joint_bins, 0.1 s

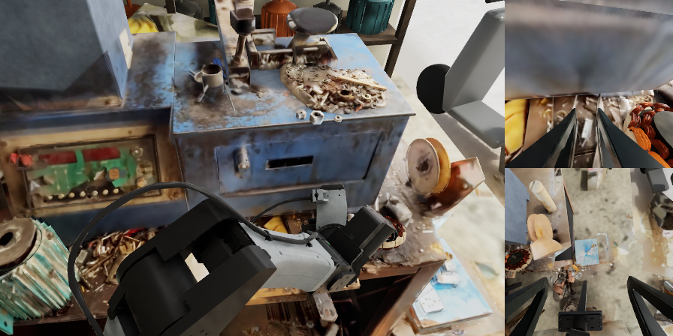R joints -13 76 98 -84 -6 -11, 270 -444 306, 48 -1 -88, -2 -100 0, 98. L joints -64 130 82 2 -41 -43, 339 -34 33, 82 -18 -54, -13 -98 13, 27. Camera -61 175 634, 69 -10 -72, -14 -99 1

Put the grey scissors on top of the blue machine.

128 128 128 128 128 128 255 127 130 130 128 128 129 67
